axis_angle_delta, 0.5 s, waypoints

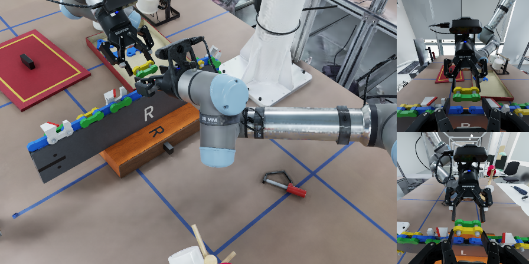R 498 -41 256, 0 82 -58, 100 0 0, 64. L 500 -3 258, 0 -90 -44, -100 0 0, 74. Camera 936 621 904, -47 -46 -75, -75 66 7

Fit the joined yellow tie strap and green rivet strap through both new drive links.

right position: 0.0 0.0 0.0; rotation: 0.04 -0.84 -0.54 0.5; gripper: 2.3
left position: 0.0 -0.7 -0.3; rotation: 0.93 0.27 -0.24 0.2; gripper: 7.4
